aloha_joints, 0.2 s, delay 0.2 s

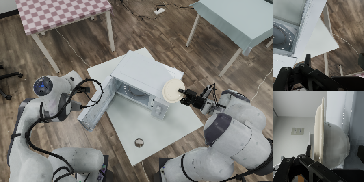R joints 26 -5 -63 -152 76 88 119, 418 -255 287, 42 91 0, 1 -1 -100, 86. L joints 1 -62 8 -160 4 126 5, 354 318 393, 48 -2 -88, 3 100 0, 88. Camera -95 -8 1177, 50 1 -86, 4 -100 2
[0.010, -1.090, 0.136, -2.785, 0.072, 2.205, 0.093, 1.00, 0.446, -0.093, -1.105, -2.646, 1.328, 1.538, 2.086, 0.97]

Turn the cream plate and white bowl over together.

[0.010, -1.090, 0.136, -2.785, 0.072, 2.205, 0.093, 1.00, 0.442, -0.141, -1.091, -2.664, 1.333, 1.580, 2.110, 0.97]
